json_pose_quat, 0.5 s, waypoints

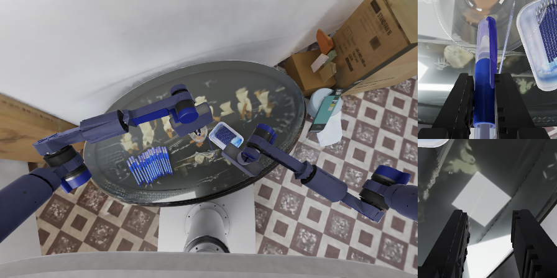R 294 -122 139, 0 0 -100, -59 -81 0, 20. L 420 51 187, -13 -13 -98, 46 -89 5, 9. Base. Head 0 76. Camera 216 0 932, 22 0 -97, 2 -100 0
{"right": {"position": [0.294, -0.122, 0.139], "rotation": [0.001, 0.951, -0.309, 0.003], "gripper": 0.020}, "left": {"position": [0.420, 0.051, 0.187], "rotation": [0.047, 0.968, 0.234, -0.077], "gripper": 0.009}, "base": [0.000, 0.000, 0.000], "head": [0.001, 1.325]}

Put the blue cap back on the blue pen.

{"right": {"rotation": [0.001, 0.951, -0.309, 0.002], "gripper": 0.021}, "left": {"position": [0.427, 0.052, 0.187], "rotation": [0.041, 0.965, 0.243, -0.086], "gripper": 0.000}, "head": [-0.001, 1.324]}
